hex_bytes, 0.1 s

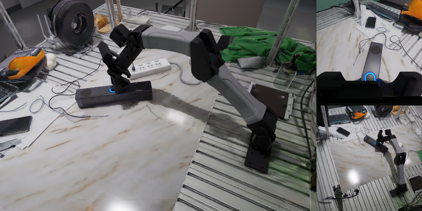R -188 573 647, -67 69 -29, -38 2 92, 55. Camera 645, -2 73 68, 100 2 0

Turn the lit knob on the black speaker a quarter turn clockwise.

8008008008008008003D3
